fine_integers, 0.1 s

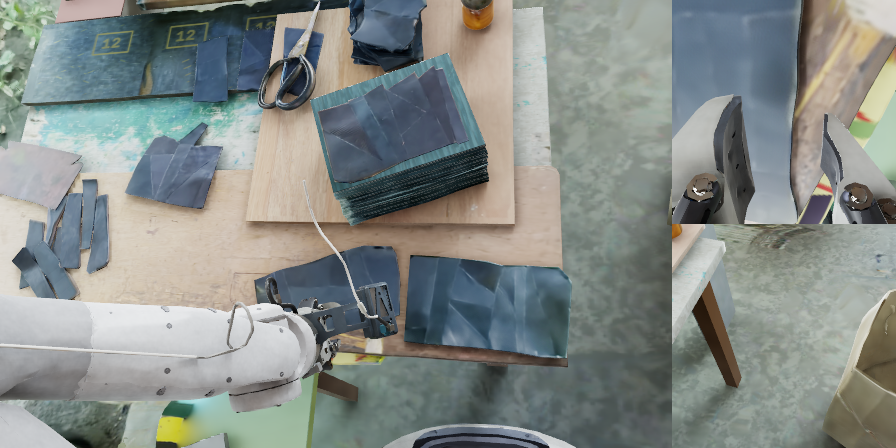R 456 -336 292, 93 27 -24, 28 -96 1, 126. L 294 236 26, 30 -6 -95, -93 -27 -27, 31. Camera 149 1 867, 33 26 -91, 8 -97 -25
45594,-33604,29151,-23190,-3435,-18265,12620,29351,23574,2631,-23602,18151,-4155,3147

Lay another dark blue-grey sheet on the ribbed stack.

45594,-33604,29151,-23191,-3435,-18265,12620,29241,23523,2223,-23578,18187,-4138,3198
